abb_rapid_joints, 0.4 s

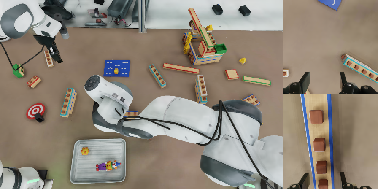R joints 72 60 -14 -64 6 110 -29, 337 92 21, 2 -25 -97, 100 2 1, 55. L joints 22 5 -37 -121 4 125 46, 539 399 247, 0 0 -100, -89 -46 0, 54. Camera 11 -1 904, 45 0 -89, 2 -100 1
T_ROB_R: MoveAbsJ [72.2,60.1,-14.3,-63.9,6.0,110.1,-28.9], vmax, fine, tool0;
T_ROB_R: g_MoveTo 55.1;
T_ROB_L: MoveAbsJ [22.0,4.6,-37.4,-121.1,4.1,124.6,45.9], vmax, fine, tool0;
T_ROB_L: g_MoveTo 54.3;

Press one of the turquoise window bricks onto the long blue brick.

T_ROB_R: MoveAbsJ [68.9,51.9,-16.9,-70.3,7.3,110.3,-24.0], vmax, fine, tool0;
T_ROB_R: g_MoveTo 55.6;
T_ROB_L: g_MoveTo 54.1;
